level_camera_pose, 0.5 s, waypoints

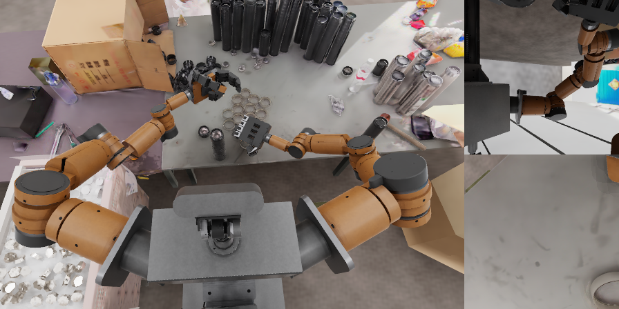R 64 1227 698, 17 98 12, 37 5 -93, 87, tips -93 -67 155, -130 -156 153, -106 -176 150, -37 -90 43, -19 -109 35. L -30 883 761, 72 -18 -66, 60 65 47, 79, tips -95 69 154, -123 149 152, -99 169 151, -37 91 43, -18 109 35. Camera 1251, -2 89 45, 100 2 0
R516807424517598512537505407087t500500500i500500500m500500500r500500500l500500500 L493721440572482434560565547079t500500500i500500500m500500500r500500500l500500500

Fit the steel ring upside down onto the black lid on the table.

R516808424517598512537505407086i500501499 L493721440573482434559565547078r500500499
